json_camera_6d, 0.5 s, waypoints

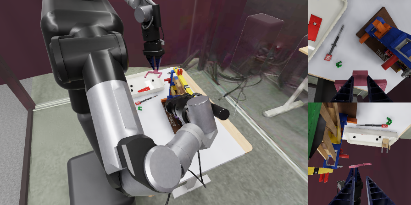R 76 -19 798, -21 -18 96, -92 36 -14, 21. L 10 -191 996, 17 83 53, 87 14 -48, 23. Camera 821, 0 -69 -72
{"right": {"position": [0.076, -0.019, 0.798], "rotation": [0.317, 0.917, 0.242, -0.925, 0.356, -0.136], "gripper": 0.021}, "left": {"position": [0.010, -0.191, 0.996], "rotation": [0.471, -0.541, 0.697, 0.866, 0.136, -0.481], "gripper": 0.023}}

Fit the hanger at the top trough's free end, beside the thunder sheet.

{"right": {"position": [0.053, -0.017, 0.820], "rotation": [-0.233, 0.954, 0.190, -0.929, -0.160, -0.335], "gripper": 0.020}, "left": {"position": [0.005, -0.118, 0.931], "rotation": [0.869, -0.337, 0.363, 0.475, 0.363, -0.802], "gripper": 0.000}}
